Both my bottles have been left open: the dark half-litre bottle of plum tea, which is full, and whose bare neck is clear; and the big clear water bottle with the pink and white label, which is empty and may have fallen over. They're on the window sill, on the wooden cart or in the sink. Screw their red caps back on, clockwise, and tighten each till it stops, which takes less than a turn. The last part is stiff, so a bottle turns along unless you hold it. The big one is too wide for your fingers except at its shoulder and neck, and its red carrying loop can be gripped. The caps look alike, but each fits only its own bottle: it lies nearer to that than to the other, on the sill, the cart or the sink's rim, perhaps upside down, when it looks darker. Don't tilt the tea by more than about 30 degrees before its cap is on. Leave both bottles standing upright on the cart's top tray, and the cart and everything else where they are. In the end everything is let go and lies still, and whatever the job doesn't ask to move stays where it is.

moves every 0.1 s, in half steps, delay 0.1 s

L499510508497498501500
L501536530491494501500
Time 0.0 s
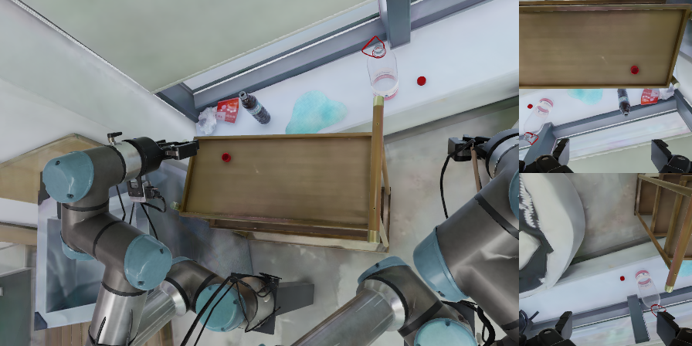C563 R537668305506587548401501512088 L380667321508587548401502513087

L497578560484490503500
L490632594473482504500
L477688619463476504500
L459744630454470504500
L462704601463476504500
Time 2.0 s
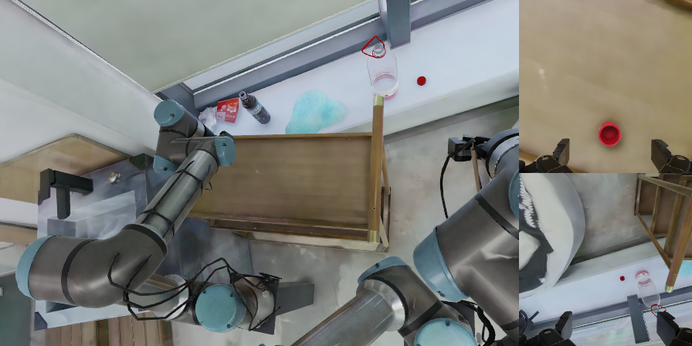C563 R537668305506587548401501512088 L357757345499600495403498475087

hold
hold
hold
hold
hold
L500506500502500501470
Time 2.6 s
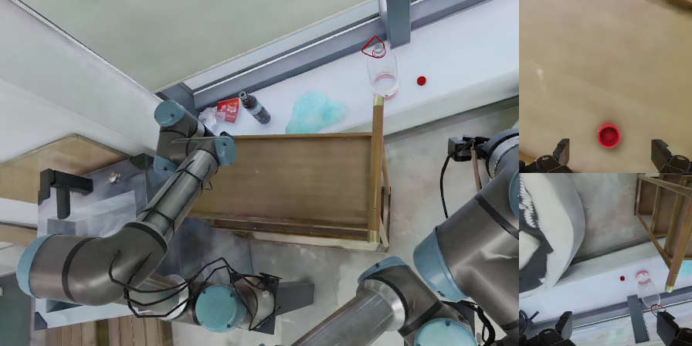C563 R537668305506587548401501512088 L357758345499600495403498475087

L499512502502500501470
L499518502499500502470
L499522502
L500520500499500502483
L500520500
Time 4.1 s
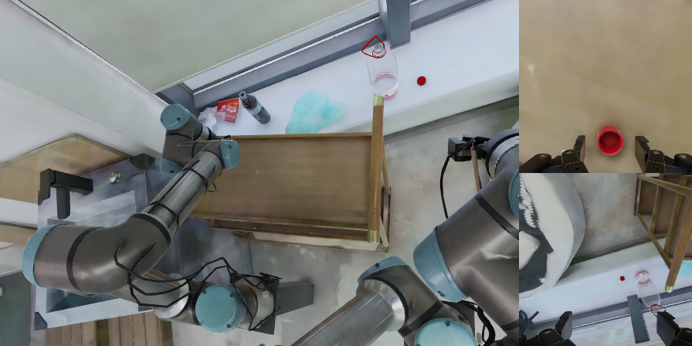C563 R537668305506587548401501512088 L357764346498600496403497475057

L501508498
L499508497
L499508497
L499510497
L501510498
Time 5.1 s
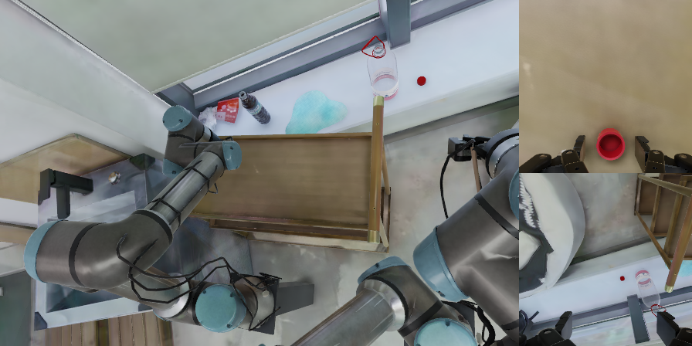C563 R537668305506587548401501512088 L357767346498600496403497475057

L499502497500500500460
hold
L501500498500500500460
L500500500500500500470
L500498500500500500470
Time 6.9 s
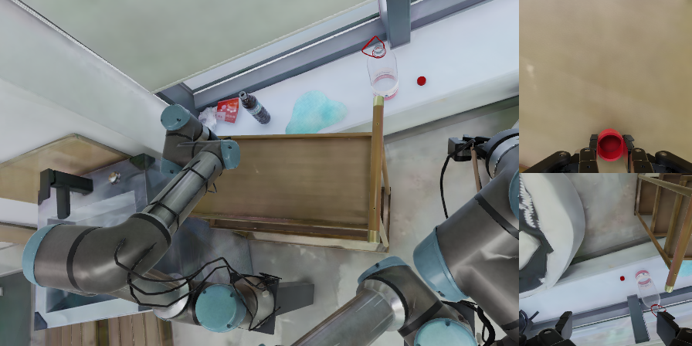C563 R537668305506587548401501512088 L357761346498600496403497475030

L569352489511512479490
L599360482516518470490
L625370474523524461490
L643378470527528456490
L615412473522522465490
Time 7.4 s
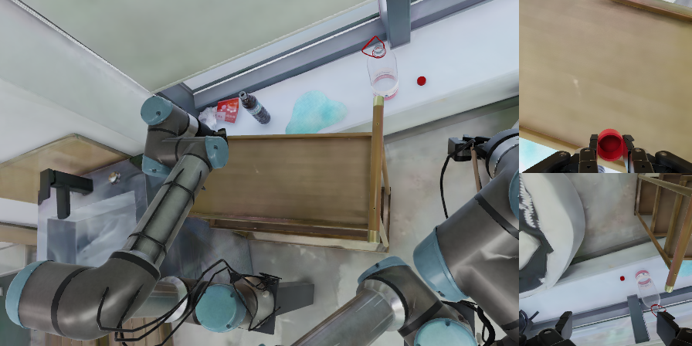C563 R537668305506587548401501512088 L370739344512599503402513484030

L619414472525522464490
L623414472527524463490
L637406468530526460490
L651398466534528456490
L617420472526522467490
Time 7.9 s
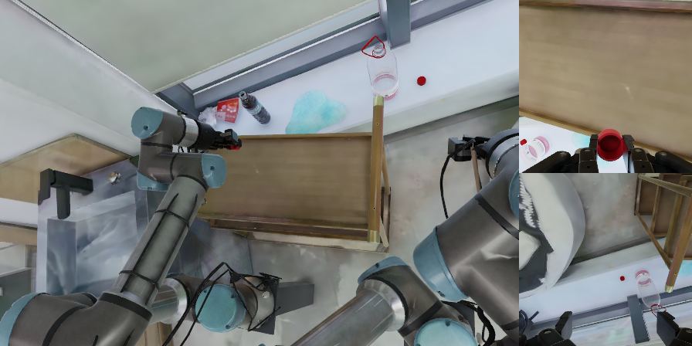C563 R537668305506587548401501512088 L389725340533593515406533499030

L621418471528522467490
L624414470530522466490
L638406466535522463490
L649398463541522461490
L618420470532518468490
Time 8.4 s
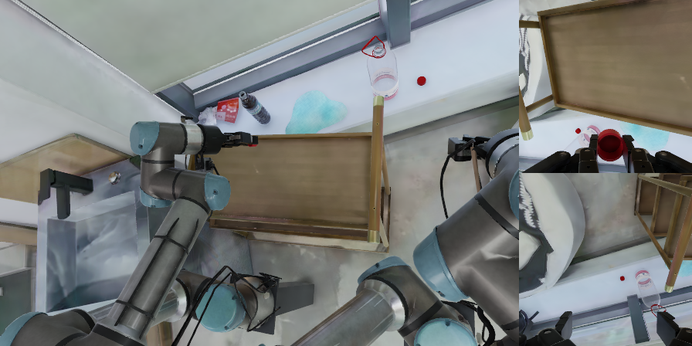C563 R537668305506587548401501512088 L409711336552582525414549517030

L620418468534518469490
L625414468536518468490
L638404466541518465490
L649396463544518462490
L615418471535514472490
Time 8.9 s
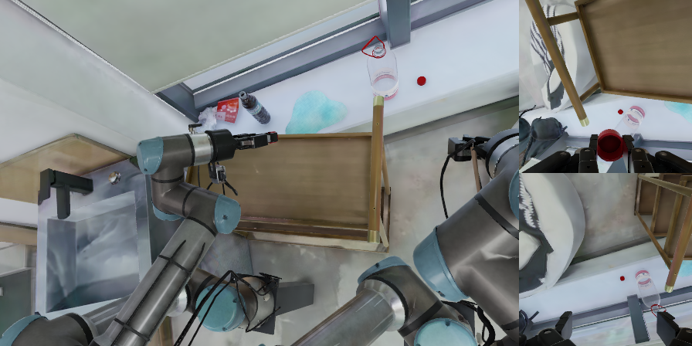C563 R537668305506587548401501512088 L428697331567566534426557536029

L579444478523510480490
L545470485512506489490
L522486492506504494490
L510496495
L505500497
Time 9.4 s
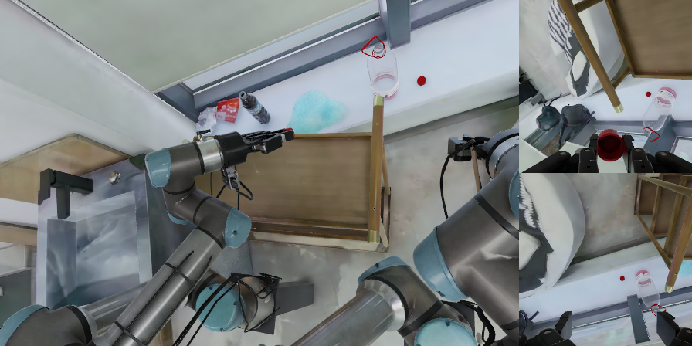C563 R537668305506587548401501512088 L438690329574556537433559545029

hold
hold
hold
hold
hold
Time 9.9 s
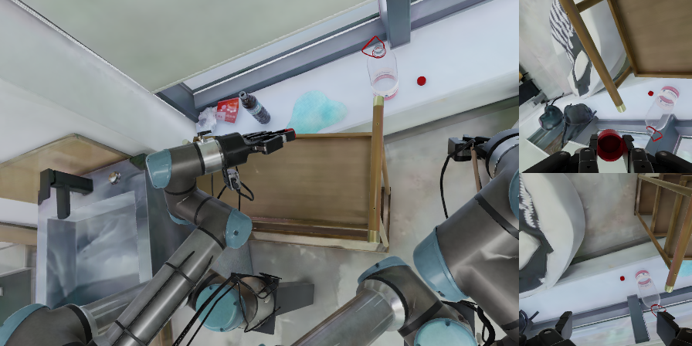C563 R537668305506587548401501512088 L439690328575555537434560545029

L511498504502500501490
L546490507510502501490
L600474510522504499490
L657454504532508492490
L706432491539508484490
L736414469542510474490
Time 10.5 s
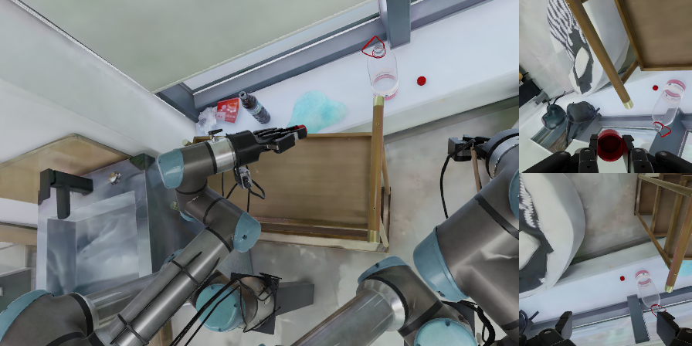C563 R537668305506587548401501512088 L452688329576551540435556552029

L688428468533508477490
L683422450528508472490
L659426441523506470490
L630436444517504474490
L592452457511504480490
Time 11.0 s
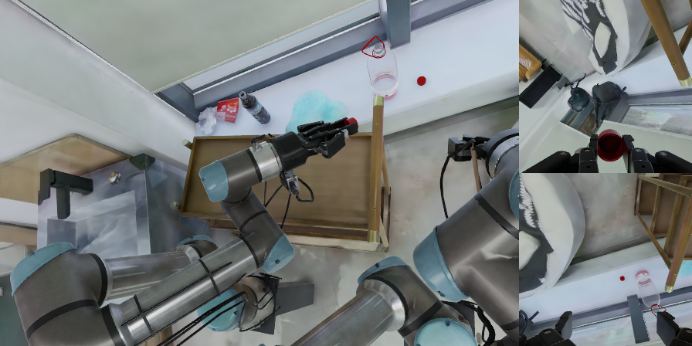C563 R537668305506587548401501512088 L480677323583534544445554563029

L556468472506502487490
L528480484504502493490
L515488492
L508492496
L504494499
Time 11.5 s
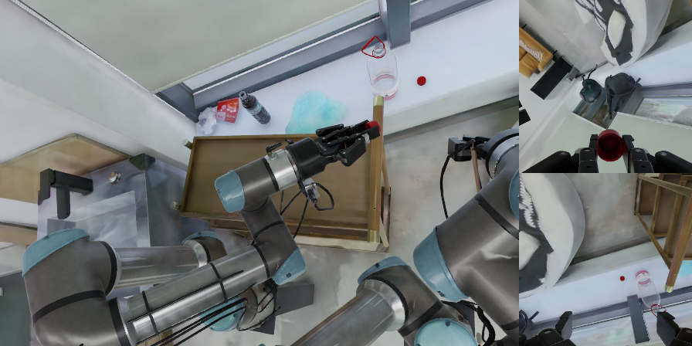C563 R537668305506587548401501512088 L487674320585529544448555565029

L502494501
hold
hold
hold
hold
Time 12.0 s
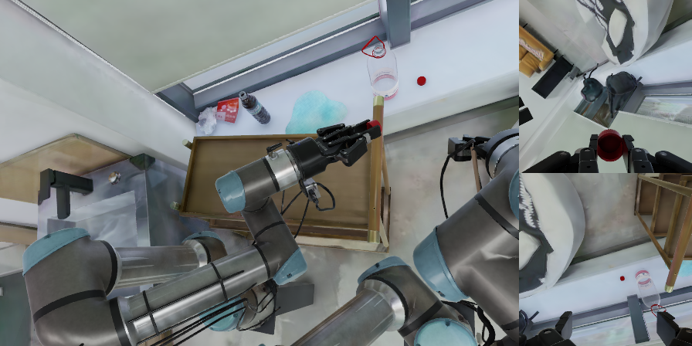C563 R537668305506588548401500512088 L487673320586528544448555566029

R497502501499500502500
R495512503496496507500
R487524506489492515500
R478538509481488525500
R464552513471482537500
R451564513463478547500
R439570513456472557500
R425572511450470568500
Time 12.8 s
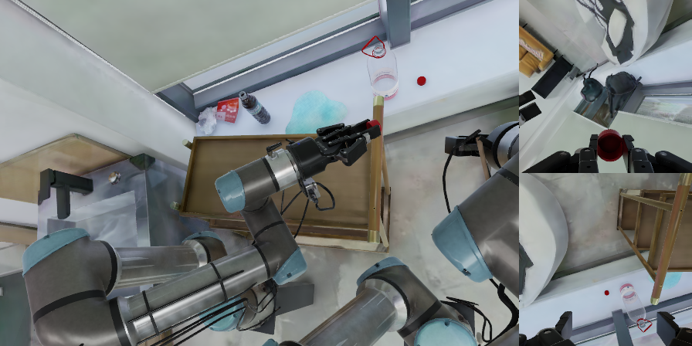C563 R533675306490592538401487506088 L487673320585528544448555566029

R415570508446466575500
R406562504439466581500
R399548500435466586500
R397534499432466591500
R398516502430468595500
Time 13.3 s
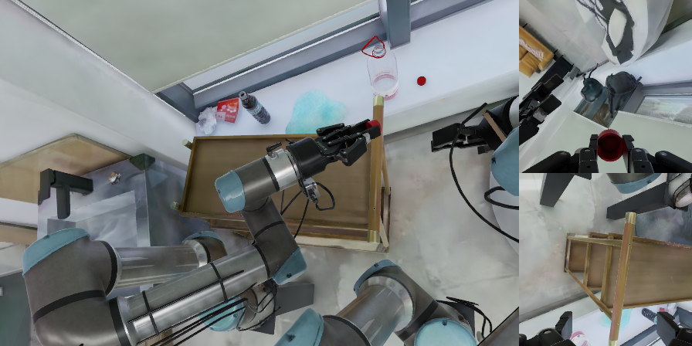C563 R519686307446584501416446500088 L487673320585528544448555566029

R403500506428470596500
R411484514427472594500
R420470524425476591500
R431462536427480587500
R442458546426484583500
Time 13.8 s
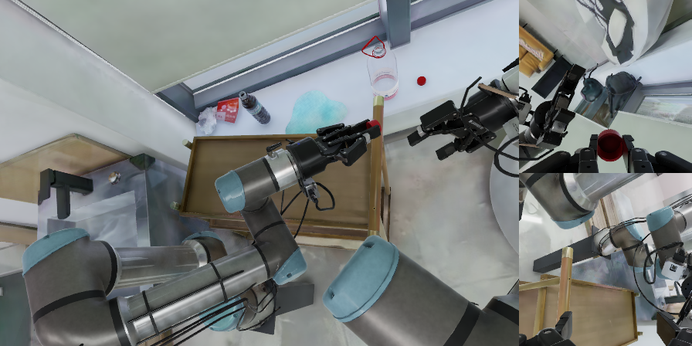C563 R505685308416543466450415517088 L487673320586528544448555566029

R455458559428488577500
R465460566432490570500
R474464571437492563500
R480470571444494553500
R485478569451496545500
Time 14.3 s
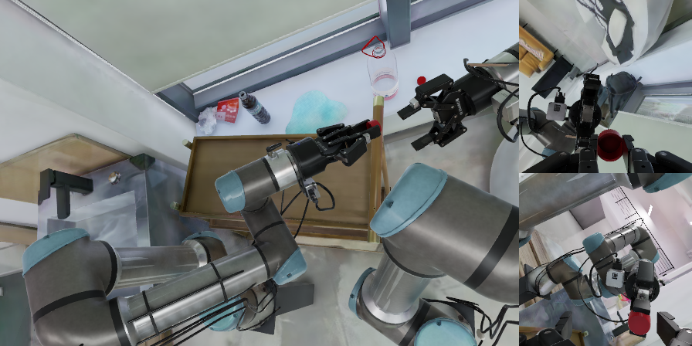C563 R500679316411498454479413544088 L487673320586528544448555566029

R489484559459498535500
R493490546471498524500
R494496530480498515500
R496498518489498509500
R497500509494500504500
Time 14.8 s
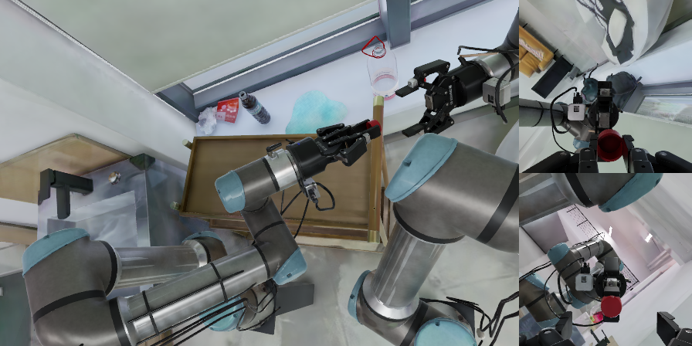C563 R498677324414474456493420560088 L487673320586528544448555566029

R498500506
hold
hold
hold
hold
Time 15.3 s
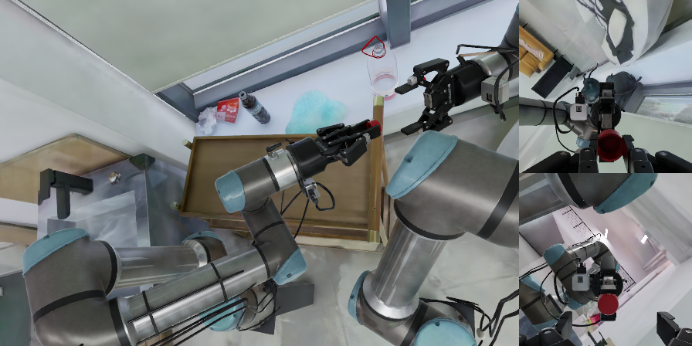C563 R498677325414472456494421562088 L487673320586528544448555566029

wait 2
R490498492500500500485
R483498488500500500485
R473496485500500500485
R477494486
R475494485500500500483
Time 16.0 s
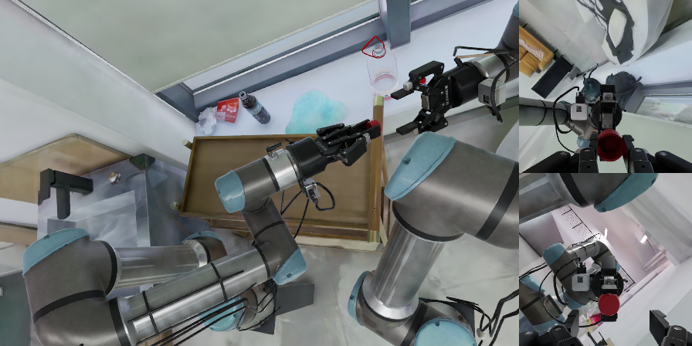C563 R496676324414472456494422562072 L487673320586528544448555566029

R477494486500500500486
R475494485500500500486
R477494486500500500486
R479494487
R481494487503500499493
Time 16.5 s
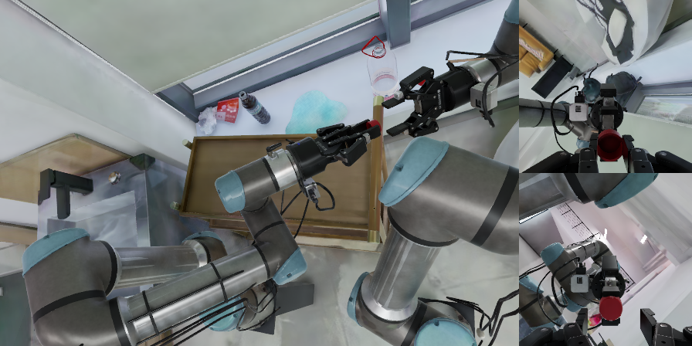C563 R493676322415472456494422562058 L487673320586528544448555566029

R483494488503500499493
R483496488503500499493
R484496490
R486496491
R486496491
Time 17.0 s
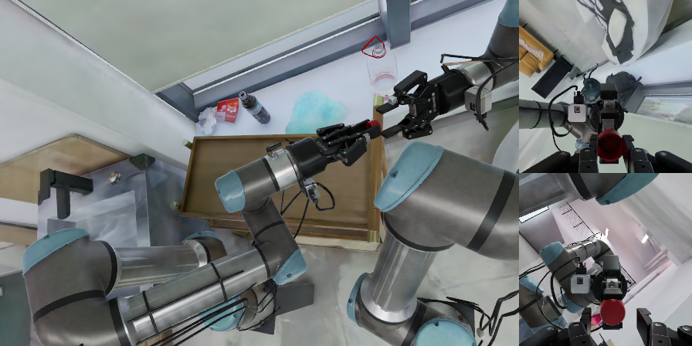C563 R490675321414473456494421561051 L487673320586528544448555566029

R488496492
R490496492
R492496493
R491496495
R491496495
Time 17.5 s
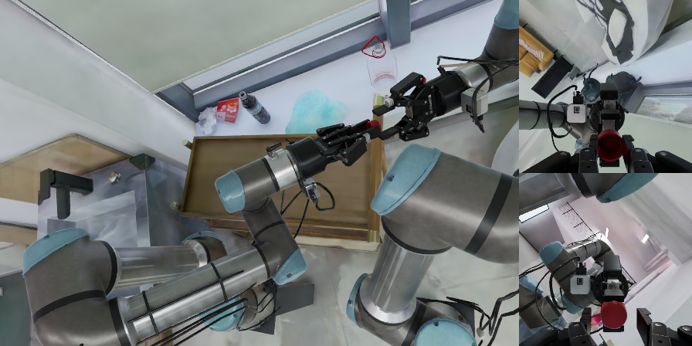C563 R489675320414473456494421561051 L487673320585528544448555566029

R491496495
R493496496
R493496496
R494496494
R492496493
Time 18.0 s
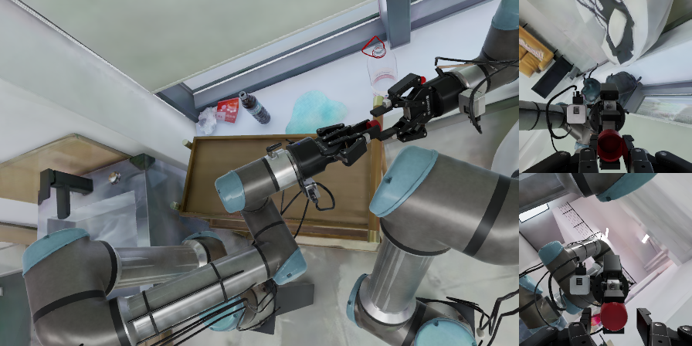C563 R488675320414473456494421561051 L487673320586528544448555566029

R492496493
R491496495
R491496495
R493496496
R495498496500500500460
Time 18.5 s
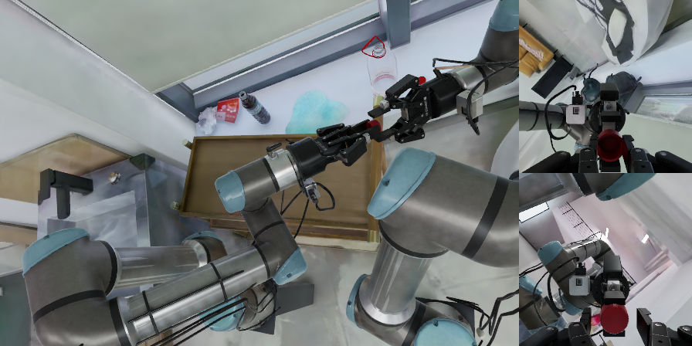C563 R486674319414473456494421561051 L487673320585528544448555566029

R497498497500500500460
R499498497500500500460
hold
R501498498500500500461
R504498501500500500470
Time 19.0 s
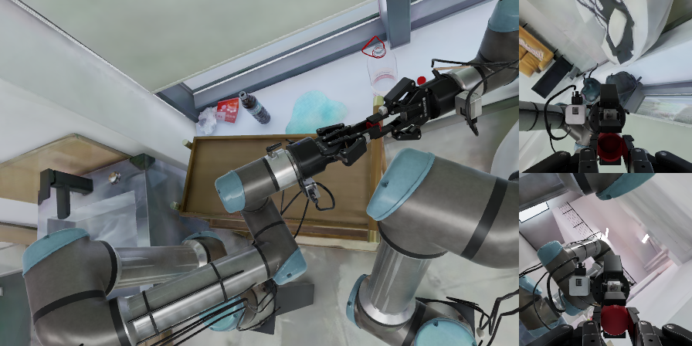C563 R486674319414473456494421561030 L487673320585528544448555566029

R511498506500500500470
R509498505500500500470
R509498505
R509500505
R507500504
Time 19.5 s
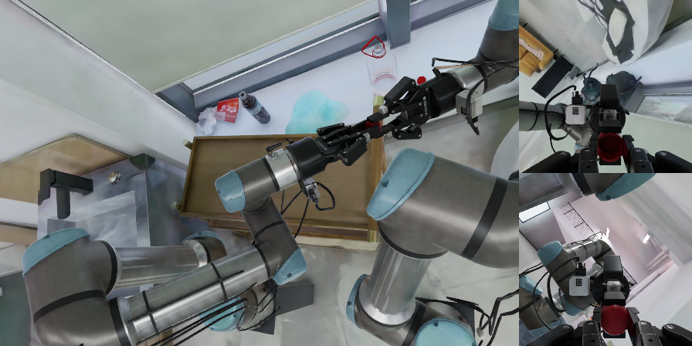C563 R486674319414473456494421561030 L487673320586528544449555566029

R507500504
R507500504
R507502504
R505502504
R505502504
R505502504
R505502504
R506502502
R506502502
R506500502 L499502497500500500516
R506502502 L499502497500500500516
R505502504 L499502497500500500516
R505502504 L499502497500500500516
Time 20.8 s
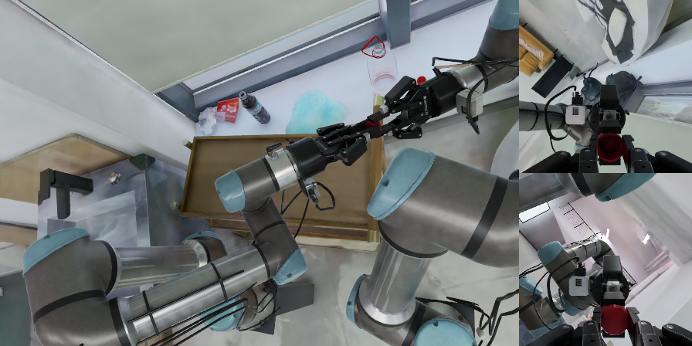C563 R487674319415473456494421561030 L487673320585528544448555566031

R505502504 L498502499500500500512
R505502504
R506500502
R504500501
hold
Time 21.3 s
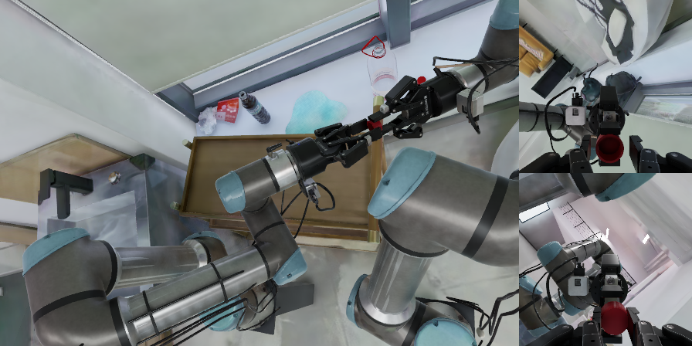C563 R487674319414473456494421561030 L487673320585528544448555566045

hold
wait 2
L472474484496500507500
L443446468490500516500
L420416473486500523513
L408392484484498528513
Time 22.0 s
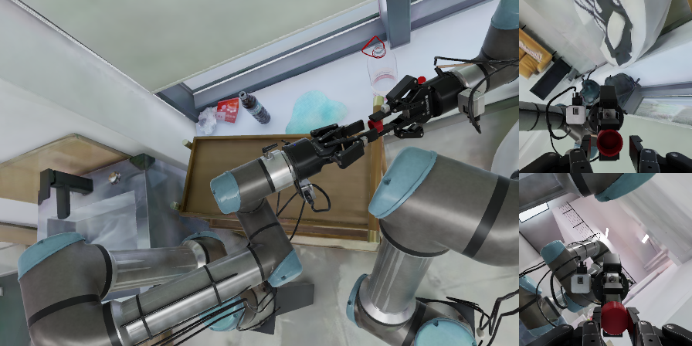C563 R487674319414473456494421561030 L483670318584532543446554564045

L401382518485498525540
L398378546487496519540
L422406545492498512531
L446434537496498507529
L468462521497498501516
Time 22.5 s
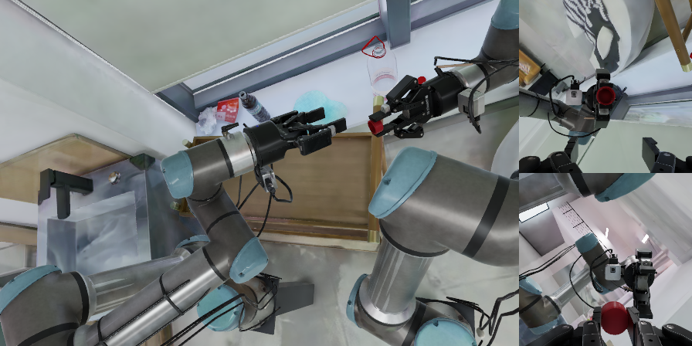C563 R487674319414473456494421561030 L470654322580544542440552560085

L484480511
L492488506
L497494503
L500496500
hold
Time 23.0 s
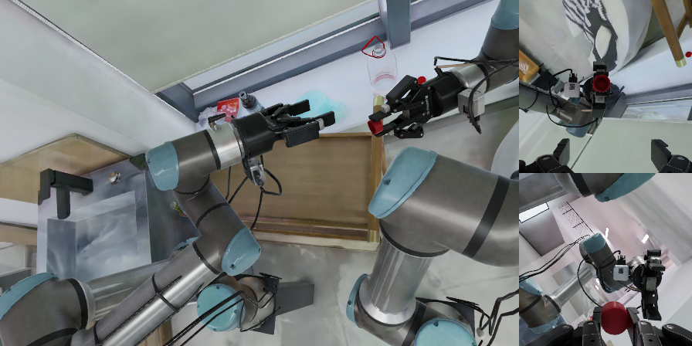C563 R487674319414473456494421561030 L467651323579544542439553560087

hold
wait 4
L500504506499500502500
L502516520492494504500
L502534543485486508500
L503556573473474512500
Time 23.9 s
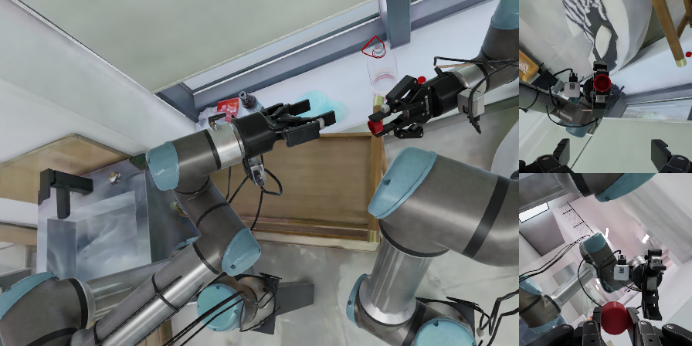C563 R487674319414473456494421561030 L468652324579544542439553559087

L500580601463462515500
L495606627455450521500
L488632650448438523500
L475656669442426527500
L461680681439414530500
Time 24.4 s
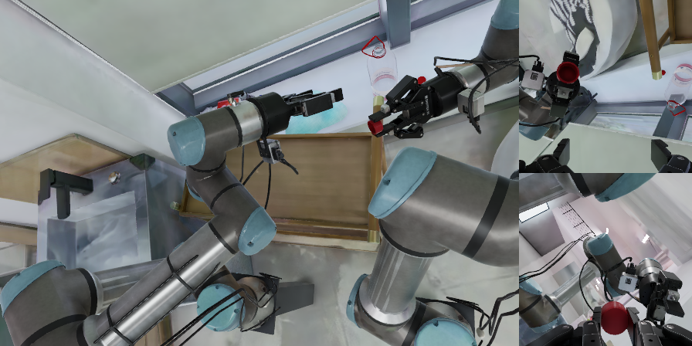C563 R487674319414473456494421561030 L468667341563562548423556529087

L463644642454432525500
L447660645455424527500
L429674649456416532500
L406702661454404537500
L420664627465422530500
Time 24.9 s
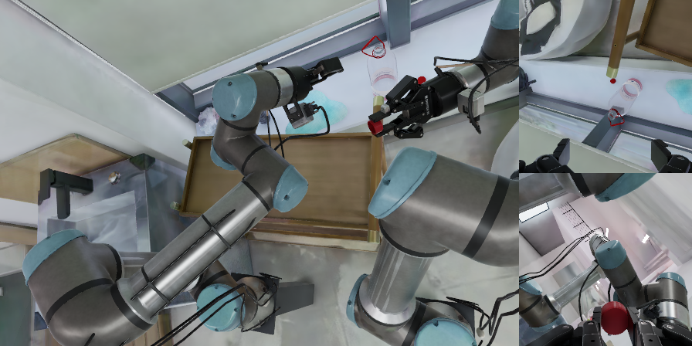C563 R487674319414473456494421561030 L460692365531582549413545480087

L402678628465416535500
L384688626470410540500
L404650599477428532500
L382666600480420540500
L364676598483416545500
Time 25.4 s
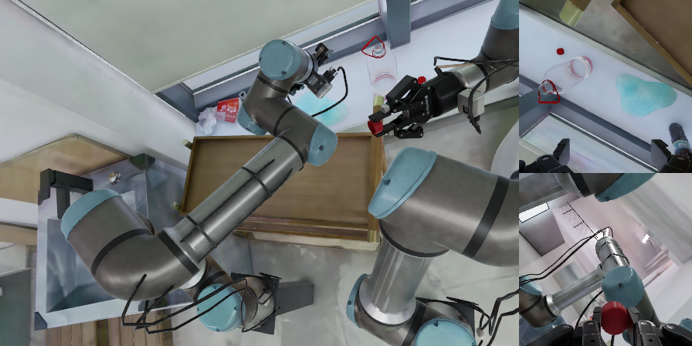C563 R487674319414473456494421561030 L446718383495592540425523438087

L342694599487410552500
L371656577490430543500
L360658571495430547500
L354658565498432550500
L340666562502432556500
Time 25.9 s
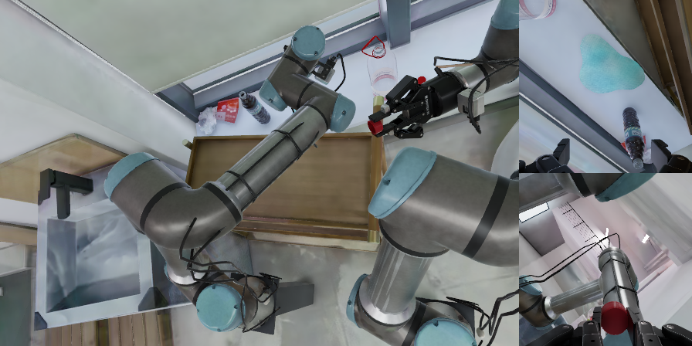C563 R487674319414473456494421561030 L425743396459588525453504412087

L333668558505434561500
L335664552508440559500
L342652542510448558500
L358638535509456554500
L373620527509464547500
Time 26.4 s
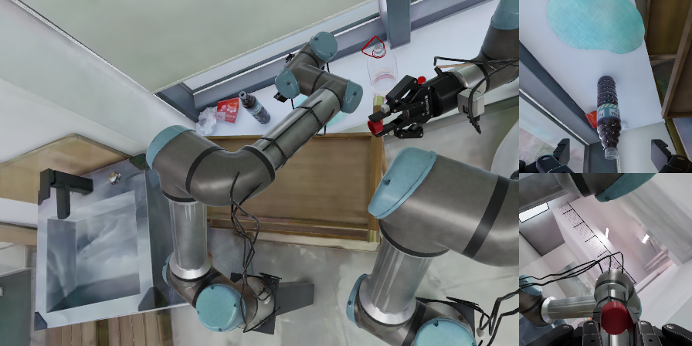C563 R487674319414473456494421561030 L401767404429570510484497401087

L394602521509472541500
L415582516508480532500
L437560511505486523500
L458540505504492514500
L476524503502496507500
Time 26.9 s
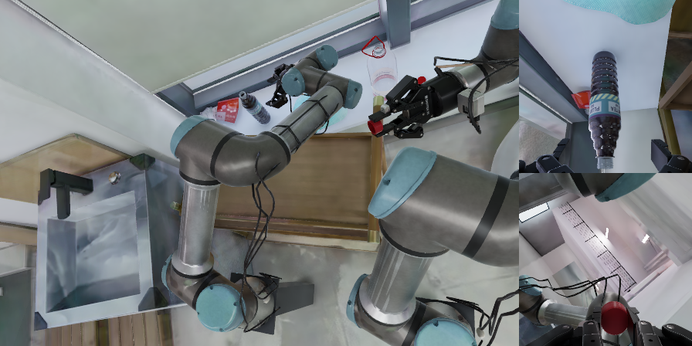C563 R487674319414473456494421561030 L388780407417556503496500400087

L485514501
L492508499
L494506500
L496504499
L496504499
L496504499
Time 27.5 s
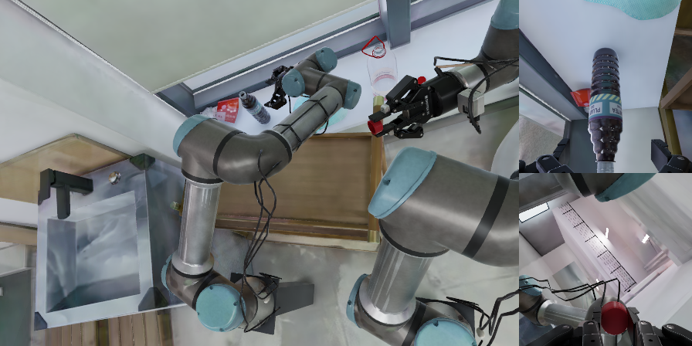C563 R487674319414473456494421561030 L386781407416555503497501400087

hold
hold
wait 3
L491506501
L482512503
L475514504
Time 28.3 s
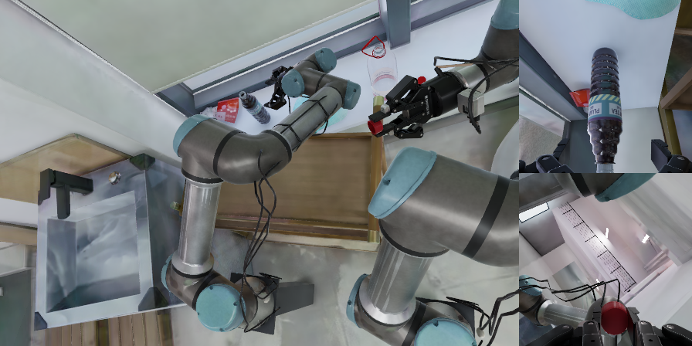C563 R487674319414473456494421561030 L386782407416555503497500400087

L469518504
L466522506
L468520506
L466522508
L464522507
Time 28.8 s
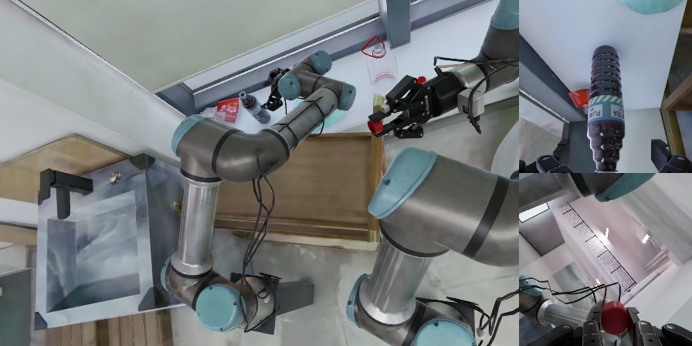C563 R487674319414473456494421561030 L381785408416555503497500400087

L466520506
L465522505
L465522505
L465522503
L467522504
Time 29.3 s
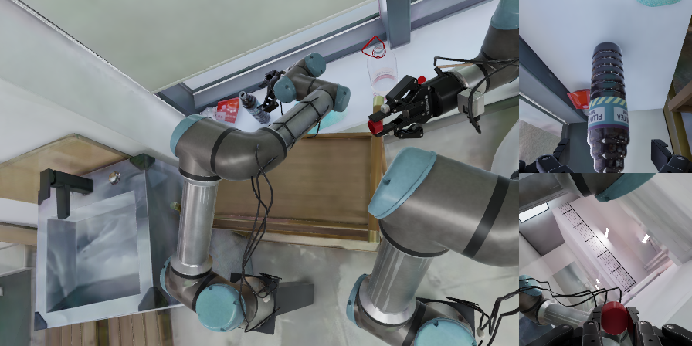C563 R487674319414473456494421561030 L376788409416555503497500400087

L468520502
L470518501
L472516501
L477516501
L478514501
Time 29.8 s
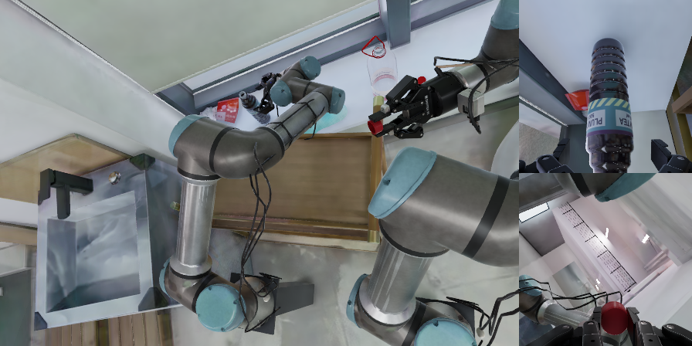C563 R487674319414473456494421561030 L371791409416555503497500400087

L480512502
L480512502
L483510501
L483510501
L487508500
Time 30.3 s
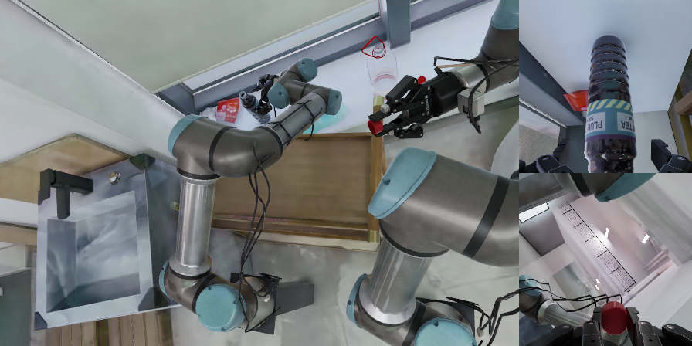C563 R487674319414473456494421561030 L368793409416555503497500400087

L487508500
L489506501
L489506501
L491506501
L491504501
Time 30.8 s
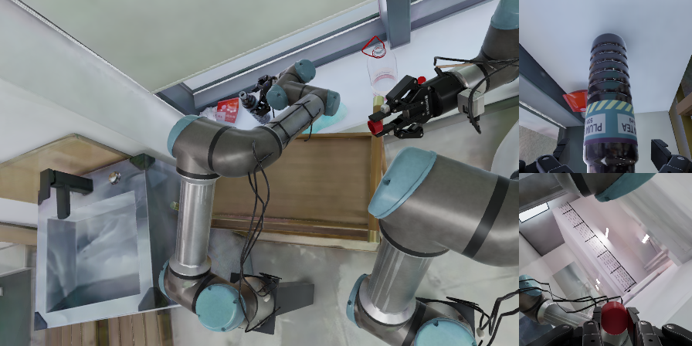C563 R487674319414473456494421561030 L367794409416555503497500400087

L491504501
L491504501
L492504499
L494504500
L494504500
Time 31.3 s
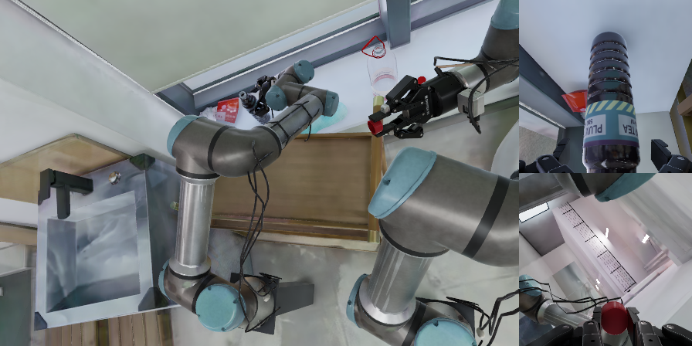C563 R487674319414473456494421561030 L366795409416555503497500400087

L494504500
L493504502
L491504501
L491504501
L494504500499500502460
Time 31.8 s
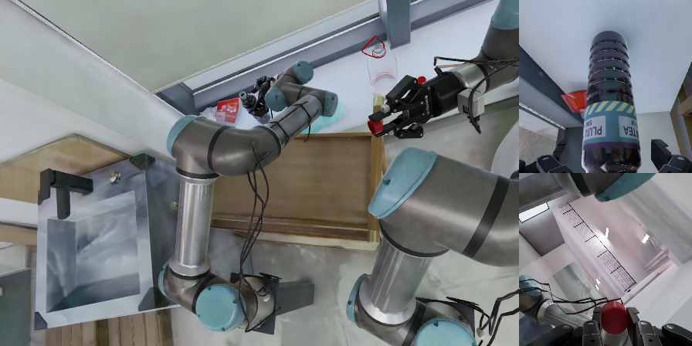C563 R487674319414473456494421561030 L365795409416555503497500400087

L496502501499500502460
L498502499499500502460
hold
L499498502500500500460
L501498503500500500460
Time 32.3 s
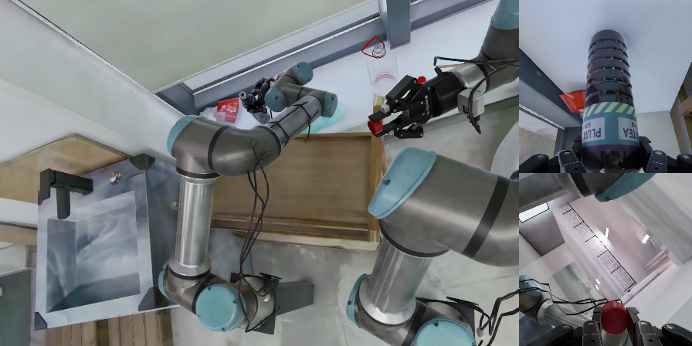C563 R487674319414473456494421561030 L364796409416554503497500400060

L501498503500500500460
L501498503500500500460
hold
hold
hold
